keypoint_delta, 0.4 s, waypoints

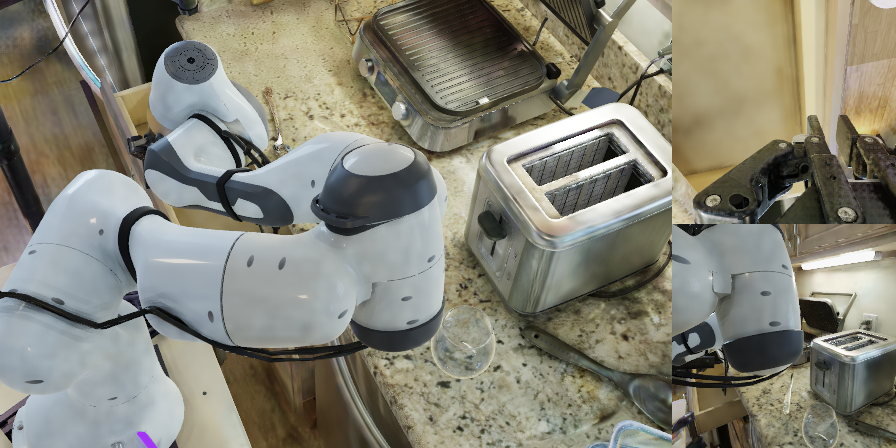R -281 1041 917, -28 91 31, -93 -18 -32, 17. Camera 1052, 0 80 60, 100 0 0

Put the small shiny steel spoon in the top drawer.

R629446601540516442546525449
